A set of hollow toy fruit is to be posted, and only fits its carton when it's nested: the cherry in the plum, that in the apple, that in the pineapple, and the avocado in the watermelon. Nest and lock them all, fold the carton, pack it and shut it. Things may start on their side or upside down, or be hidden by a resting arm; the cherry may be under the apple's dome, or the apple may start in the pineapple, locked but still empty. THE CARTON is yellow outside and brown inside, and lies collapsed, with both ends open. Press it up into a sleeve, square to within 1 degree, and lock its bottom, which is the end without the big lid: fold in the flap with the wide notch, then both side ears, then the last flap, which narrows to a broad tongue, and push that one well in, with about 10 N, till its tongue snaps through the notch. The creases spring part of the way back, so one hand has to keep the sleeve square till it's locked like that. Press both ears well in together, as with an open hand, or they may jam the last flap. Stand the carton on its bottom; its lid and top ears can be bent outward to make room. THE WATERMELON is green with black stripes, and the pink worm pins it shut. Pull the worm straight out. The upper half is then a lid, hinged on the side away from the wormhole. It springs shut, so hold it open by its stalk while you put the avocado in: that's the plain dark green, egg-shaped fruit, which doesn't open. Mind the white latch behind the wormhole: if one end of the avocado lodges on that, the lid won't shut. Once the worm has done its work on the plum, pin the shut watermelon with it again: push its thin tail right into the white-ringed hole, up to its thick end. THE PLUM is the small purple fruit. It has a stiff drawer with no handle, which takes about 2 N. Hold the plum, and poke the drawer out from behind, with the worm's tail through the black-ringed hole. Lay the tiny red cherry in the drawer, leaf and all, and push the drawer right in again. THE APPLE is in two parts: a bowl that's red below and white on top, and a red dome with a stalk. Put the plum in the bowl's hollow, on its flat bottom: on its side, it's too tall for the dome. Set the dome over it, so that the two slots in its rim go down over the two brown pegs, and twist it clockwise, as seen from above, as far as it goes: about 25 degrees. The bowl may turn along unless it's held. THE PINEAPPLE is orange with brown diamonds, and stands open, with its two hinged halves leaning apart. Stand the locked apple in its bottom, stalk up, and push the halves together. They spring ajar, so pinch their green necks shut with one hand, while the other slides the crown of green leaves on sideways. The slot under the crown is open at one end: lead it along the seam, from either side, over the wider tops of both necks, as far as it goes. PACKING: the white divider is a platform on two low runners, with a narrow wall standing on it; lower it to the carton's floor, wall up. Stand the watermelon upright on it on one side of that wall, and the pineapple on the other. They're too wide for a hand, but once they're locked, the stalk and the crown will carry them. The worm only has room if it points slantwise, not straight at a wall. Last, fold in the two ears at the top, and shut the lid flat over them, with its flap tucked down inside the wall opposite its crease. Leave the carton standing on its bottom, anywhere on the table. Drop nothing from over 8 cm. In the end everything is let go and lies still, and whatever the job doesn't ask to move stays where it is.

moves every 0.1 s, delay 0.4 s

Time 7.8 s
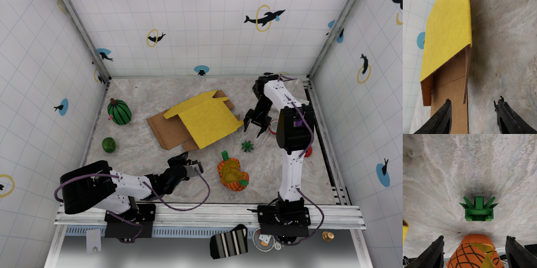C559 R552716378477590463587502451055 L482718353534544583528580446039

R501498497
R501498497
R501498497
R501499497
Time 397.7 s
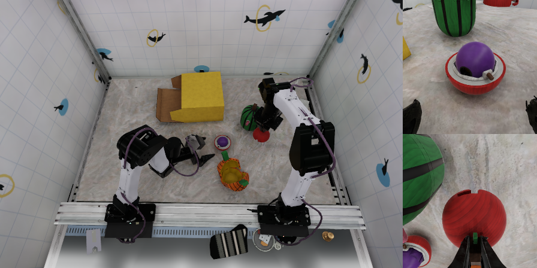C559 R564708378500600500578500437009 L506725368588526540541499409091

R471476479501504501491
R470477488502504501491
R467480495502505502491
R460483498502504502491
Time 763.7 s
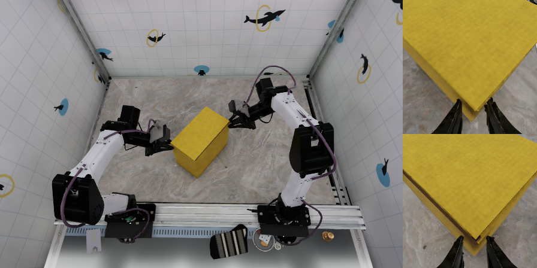C559 R525691376419559493492501600021 L470691352581558506510497401022

R497500496 L503499502
R497500496 L503499502
R497500496 L503499502
R497500496 L503499502
R497500496 L503499502
R497500495 L503499502
R497500495 L503499502
R497500495 L503499502
R497500495 L503499502
R497500495 L503499502
R497500495 L504499503
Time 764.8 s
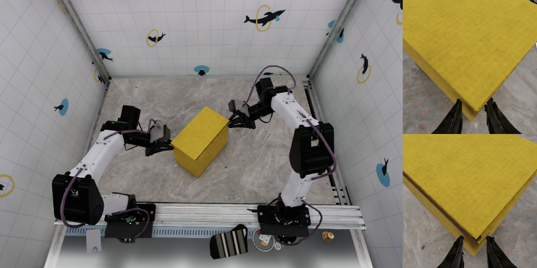C559 R525691376419559494493500600021 L470691352581559506510496401022

R496500494 L505499503
R496500494 L505499503
R496500494 L505499503
R496500494 L505499503
R496500494 L505499503
R496500494498498501500 L505499503
R496500494498498501500 L504499503
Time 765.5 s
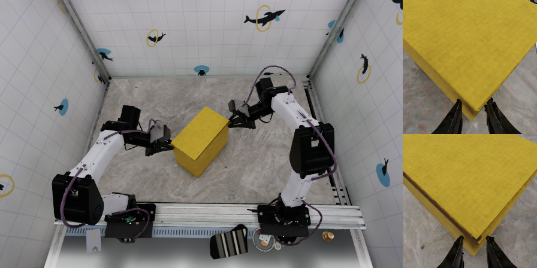C559 R525691376419559494493500600021 L470691352581559506510496401022

R496500494498498501500 L504499503
R496500494498498501500 L504499503
R496500494498499501500 L504499503
R495500494498498501500 L504499503
R496500494498498501500 L504499503
R496500494498498501500 L505499503
R496500494497498501500 L505499503
R495500493497498501500 L505499504
R494500492498498501500 L506499504
R494500493498498501500 L506499504503501499500
R494500492497498502500 L506499504503501499500
R494500492497498502500 L506499504503501499500
R494500492497498502500 L505499504503502498500
R494500492497498502500 L505499504503502498500
R494500492497498502500 L505499504503502498500
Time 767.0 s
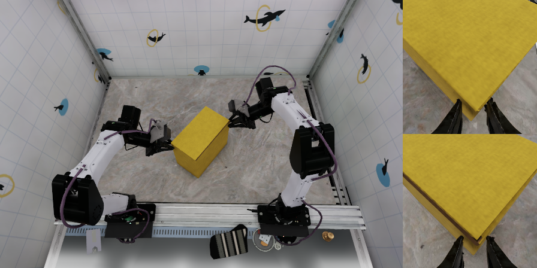C559 R525691376420560495493499600021 L470691352580559506510496401022

R494500492497498502500 L505499504503502498500
R494500492497498502500 L505499504503502498500
R494500492497498502500 L505499504503502498500
R494500492497498502500 L505499504503502498500
R494500492497498502500 L505499504503502498500
R494500492497498502500 L505499504503502498500
R494500492497498502500 L505499504503502498500
R493500491497498502500 L506499505503502498500
R492500490497498502500 L507499505503502498500
R492500490497498502500 L507499505503502498500
R492500490497498502500 L507499505503502498500
R492500490497497502500 L507499505503502498500
R492500490497497502500 L507499505503502498500
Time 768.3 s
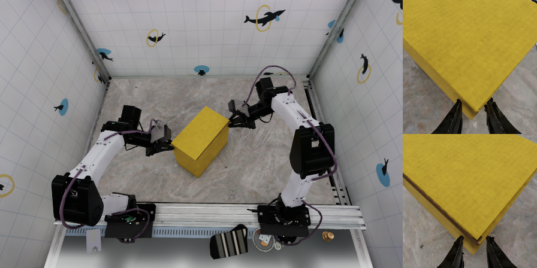C559 R525691376420560495494499600021 L470691352580560506511496401022

R492500490496497502500 L507499505503502498500
R492500490496497502500 L507499505503502498500
R492500490496497502500 L507499505503502498500
R492500490496497502500 L506499505503502498500
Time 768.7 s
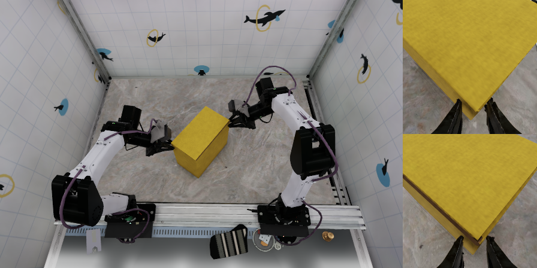C559 R525691376420560496494499600021 L470691352580560506511496401022

R492500490496497502500 L507499505503502498500
R492500490496497502500 L507499506503503497500
R492500490496497502500 L506499506503503498500
R492500490496497502500 L507499505503503498500
R492500490496497502500 L507499505503503498500
R491500490496497502500 L507499506503503497500
R491500489496497502500 L508499506503503498500
R491500489496497502500 L508499506503503498500
R491500489496497502500 L508499506503503497500
R491500489496497503500 L508499506503502497500
R491500489496497503500 L508499507503502498500
R491500489496497503500 L508499506503503498500
R491500489496497503500 L508499506504503497500
R491500489496497503500 L508499506504503497500
R491500489496497503500 L508499507504503497500
R491500489496497503500 L508499506504503498500
R491500489496497503500 L508499506504503498500
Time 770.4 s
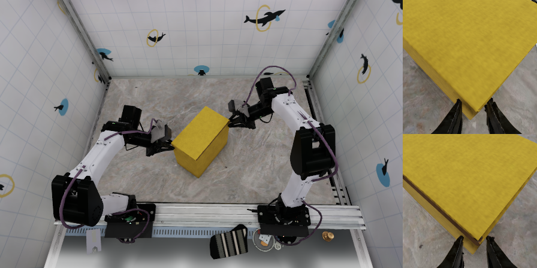C559 R525691376420560497495499600021 L470691352580560506511495401022

R491500489496497503500 L507499507504503497500
R491500489496497503500 L508499507504503497500
R491500489496497503500 L508499506504503497500
R490500488496497503500 L508499507504503498500
R489500488496497503500 L509499507504503497500
R489500488496496503500 L509499507504503497500
R489500488496496503500 L509499507504503497500
R489500488496496503500 L509499507504503497500
R489500488496496503500 L509499507504503497500
R490500488496496503500 L509499507504503497500
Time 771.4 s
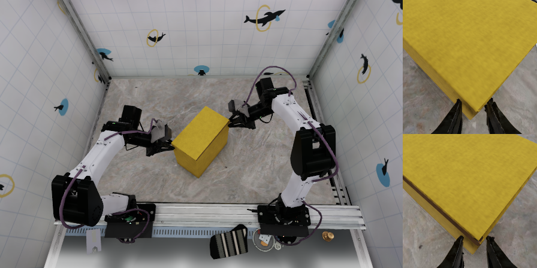C559 R525691376420560497495498600021 L470691352580560506511495401022

R490500487496496503500 L508499507504503497500
R489500487496496503500 L508499507504503497500
R489500487496496503500 L508499507504503497500
R490501487496496503500 L508499507504503497500
R490501487496496503500 L508499507504503497500
R490501487496496503500 L508499507504503497500
R490500487496496503500 L508499507504503497500
R489500487495496503500 L508499507504503497500
R489500487495496503500 L509499508504503497500
R489500487496496503500 L509499508504503497500
R489500487496496503500 L509499508504503497500
R489500487495496503500 L509499508504503497500
R489500487495496503500 L509499508504503497500
R489500487495496503500 L509499508504503497500
R489500487495496503500 L509499508504503497500
R489500487495496503500 L509499508504503497500
R489500487495496503500 L509499508504503497500
R489500487495496503500 L509499508504503497500
R489500487495496503500 L509499508504503497500
R489500487495496503500 L509499508504503497500
R489500487495496503500 L509499508504503497500
R489500487495496503500 L509499508504503497500
R489500487495496503500 L509499508504503497500
R491500488495495503500 L507499505504503497500
R493500489495495503500 L506500503504504497500
R495500491495495503500 L504500501504504497500
R496500494496495503500 L503500499504504497500
R499500495496495503500 L500501497503505497500
R501500496495495503500 L498501494503505497500
R505500497495495503500 L494501493503505497500
R509501497494496503500 L491501493501504497500
R511502496494498503500 L490500493500503497500
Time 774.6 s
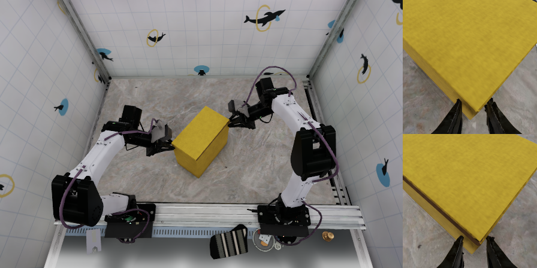C559 R525691377421561497495497600021 L470691352580560506511495401022

R515504498493500501500 L490499495498501497500
R517506500493501500500 L491498496497500496500
R519508502493502498500 L491497498497500496500
R519511502492502497500 L492497499497500496500
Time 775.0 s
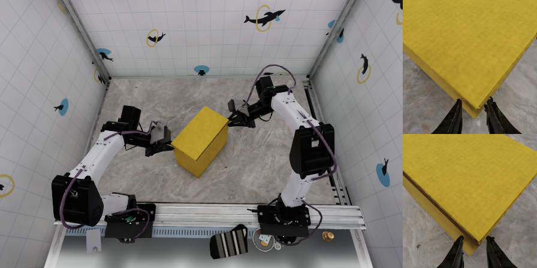C559 R524690377419559495490495599021 L469692352580560506508501400022

R518513502492503497500 L495496498498500496500
R518515502492503496500 L498495498498500496500
R517516503492503495500 L499494498499500496500
R517517503492503495500 L499494498499501496500
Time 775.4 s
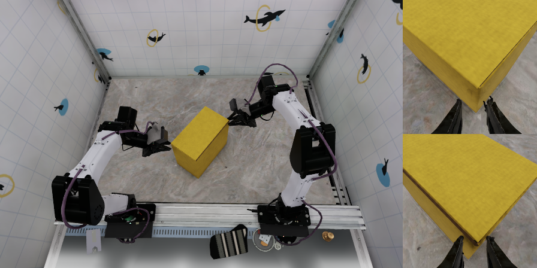C559 R525687376417556494488494599021 L466692352579560507509501400022

R517517503492503494500 L499494498499501496500
R518517503493503494500 L499494498499500496500
R515515502494502495500 L500495499499500497500
R511511500496501495500 L501496500
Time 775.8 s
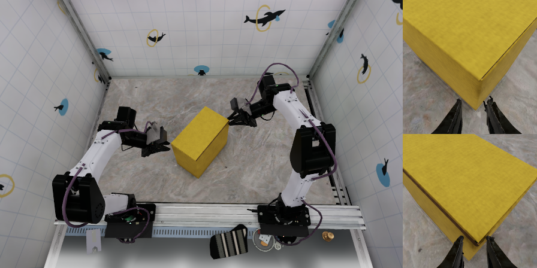C559 R525686376416554493488494599021 L466693352579561507509500400022

R506507499498500496500 L501498501
R503504499500500497500 L500498502
R502502500
hold
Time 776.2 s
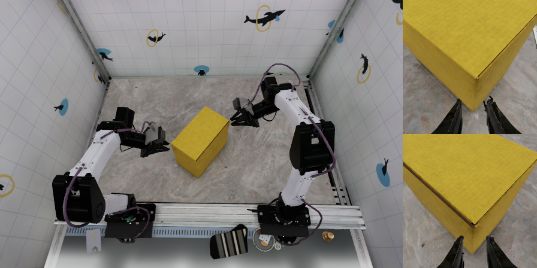C559 R528689377417555492490500600021 L465692351581558506509499400022

hold
hold
hold
R510494503500501502508 L489495497499501499508
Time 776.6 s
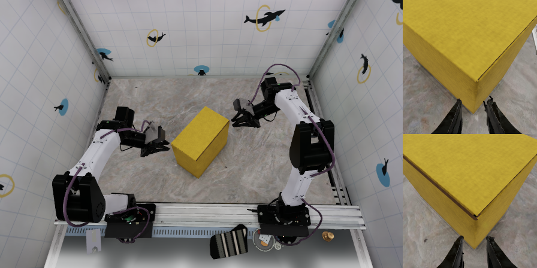C559 R529691377419558491490501600021 L466691351582557506508499400022

R518489506500502503508 L481491495499501498508
R518489506500502503505 L482491494499501498505
R516489503499504505521 L486491490499499496521
R511491498498505506520 L489492489499497495521
R510490498498507507510 L488491491499494495511
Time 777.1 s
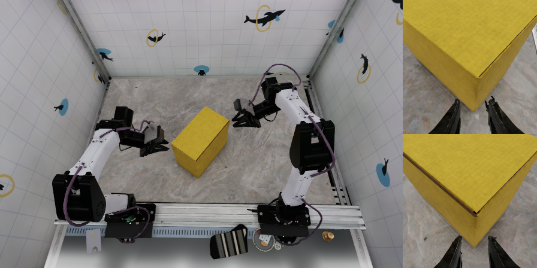C559 R531690377419558492491501600026 L464690352582557507509498400026

R506490497499506507500 L493493492500496496500
R504489495500505507521 L496494491501497497521
R502485496502504506521 L496495492501497497521
R503485496502505506512 L494497493500495498511
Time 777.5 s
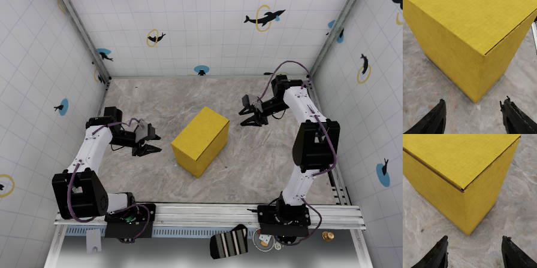C559 R538688380418557497497500600048 L457688352583555510514498401049

R504486497502505506500 L494498493500495498500
R504487496502505506500 L495499492499495498500
R504487497502505506500 L495500491498495497500
R501488498502504505500 L498502491498497497500
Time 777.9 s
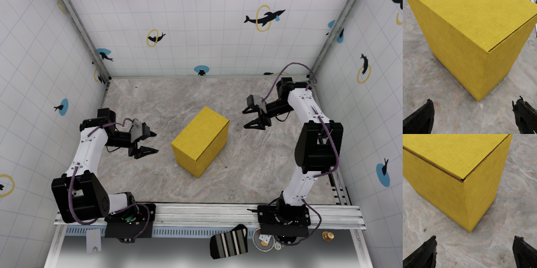C559 R540688379417555499501502600068 L455686352584553515518499402069

R499489498503503505500 L501503490497499498500
R497490499503502504500 L503504490
R496490498502501504500 L503504490
R496490499502501504500 L503504491
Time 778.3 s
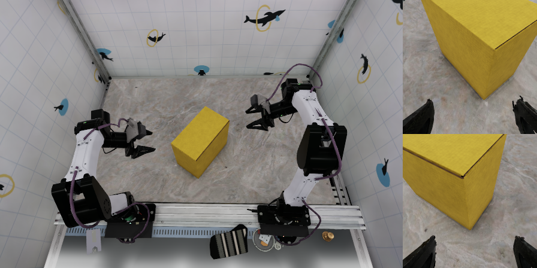C559 R543687379416554503505503600070 L452684353583551521524501403069

R496490499503501504500 L503504491
R497491499503501504500 L503503493
R498494499502501503500 L502502495
R499498500 L501501498
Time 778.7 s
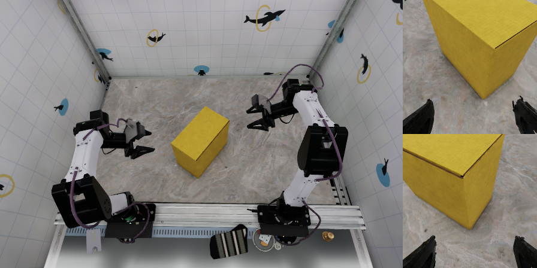C559 R544687379416553504507503600070 L451684353583551522525501403069

L501501499
hold
hold
hold
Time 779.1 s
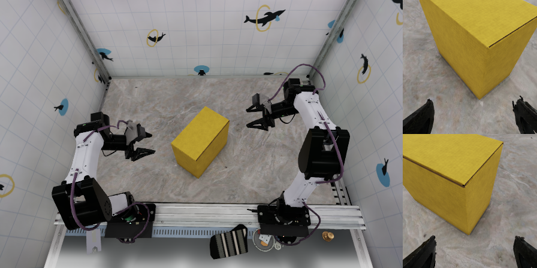C559 R543684378414551507508500600070 L452685351584551521525499403069

hold
hold
hold
hold
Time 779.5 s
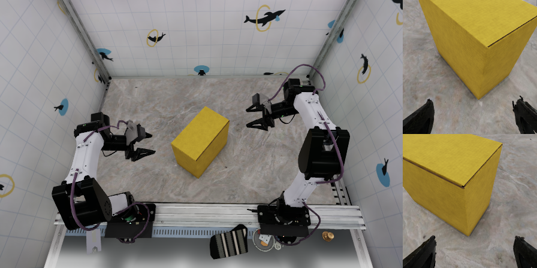C559 R543684378414550507508500600070 L452685351584551521525498403069

hold
hold
hold
hold
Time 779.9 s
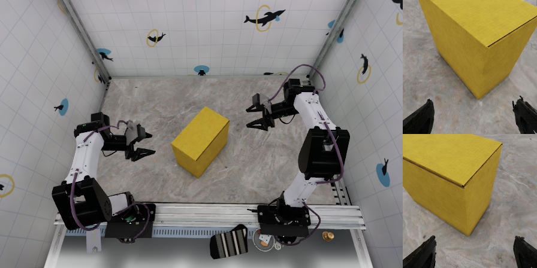C559 R543684378414550507508500600070 L452685351584551521525498403069

hold
hold
hold
hold
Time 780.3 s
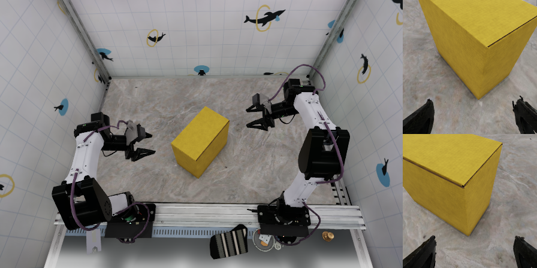C559 R543684378414550507508500600070 L452685351584551521525498403069

done
